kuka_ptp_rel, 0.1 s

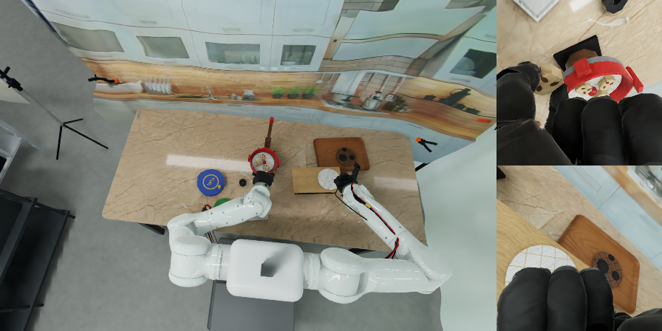R joints -58 -8 29 -112 135 -8 -41, 483 -362 204, 99 12 -2, 2 0 100, 89, tips -67 -87 183, -54 -211 202, -24 -119 108, -11 -113 98, 0 -120 88. L joints 66 -67 -27 -113 91 38 -64, 394 -14 141, 2 -12 -99, 99 12 0, 21, tips -38 137 199, -31 159 193, -32 128 106, -16 126 95, -5 130 83. Camera -38 54 1332, 40 2 -92, 9 -100 1

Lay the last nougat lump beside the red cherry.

R: GRIP(89.9)
L: PTP_REL {A1 -0.94, A2 -2.08, A3 -1.71, A4 2.73, A5 0.17, A6 -0.93, A7 -0.16}
L: GRIP(5.7)
